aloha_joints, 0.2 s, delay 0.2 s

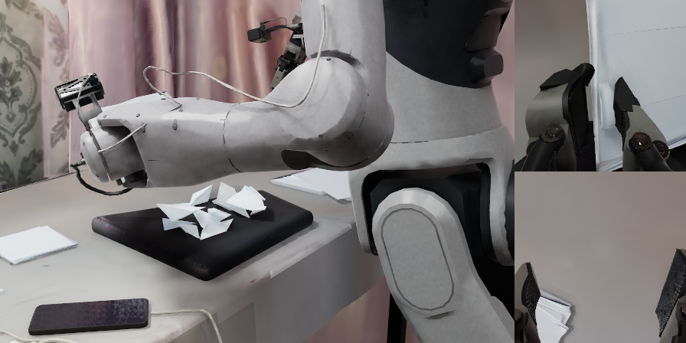R joints -46 -28 50 -92 -15 5 67, 475 -344 165, 33 23 -91, 26 -95 -14, 88. L joints 105 -64 -100 -100 48 -37 -14, 402 272 156, 79 -56 -26, -48 -82 30, 12. Camera -445 994 451, 57 -77 -30, -80 -60 0
[1.841, -1.124, -1.744, -1.754, 0.833, -0.646, -0.250, 0.10, -0.796, -0.481, 0.873, -1.607, -0.268, 0.089, 1.172, 0.73]

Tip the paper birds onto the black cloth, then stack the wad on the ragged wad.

[1.769, -1.069, -1.713, -1.798, 0.662, -0.570, -0.476, 0.00, -0.796, -0.481, 0.873, -1.607, -0.268, 0.089, 1.172, 0.73]
